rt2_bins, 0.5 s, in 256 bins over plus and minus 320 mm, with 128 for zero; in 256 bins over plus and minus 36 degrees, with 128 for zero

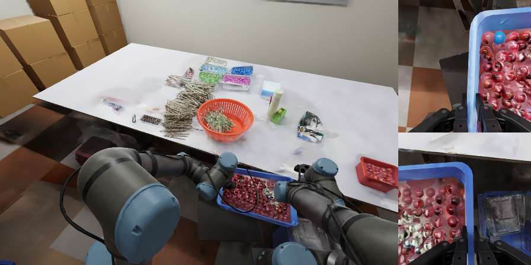R 303 -465 734, 9 -2 -100, -23 -97 0, 11. L 344 -107 728, 16 -3 -99, -23 -97 -1, 17. Camera -109 -2 1603, 70 2 -72, 4 -100 0

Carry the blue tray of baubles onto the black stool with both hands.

0 128 132 123 127 128 139 255 121 132 123 127 128 139 255
